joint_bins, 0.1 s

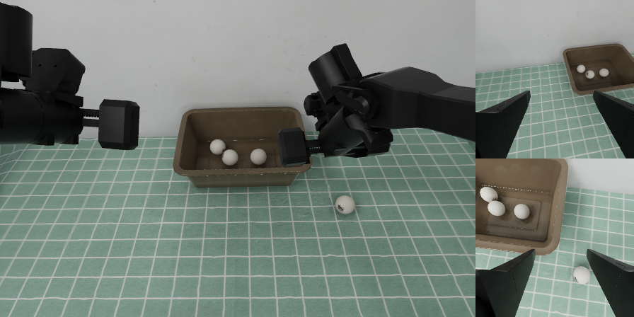R joints 23 107 84 -39 8 14, 430 -138 141, 49 6 -87, 12 -99 0, 68. L joints -10 77 71 -36 0 -1, 382 232 270, 73 -13 -67, -16 -99 1, 83. Camera 25 15 559, 69 2 -73, -1 -100 -3

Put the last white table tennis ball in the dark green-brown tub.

121 121 108 141 125 123 205 128 128 128 128 128 128 247
